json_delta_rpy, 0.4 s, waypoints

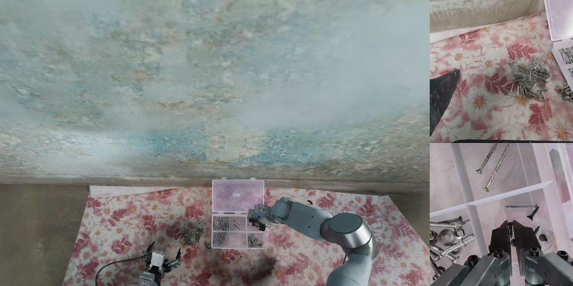R 463 -151 21, 4 30 -95, 99 -15 -1, 6. L 310 204 226, 82 -14 -56, -16 -99 0, 101. Camera 73 21 1469, 49 2 -87, 6 -100 1

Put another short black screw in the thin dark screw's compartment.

{"right": {"position": {"x": 0.5, "y": -0.6, "z": -3.0}, "rotation": {"roll": -0.1, "pitch": 0.0, "yaw": -0.1}, "grip": 0.00}}
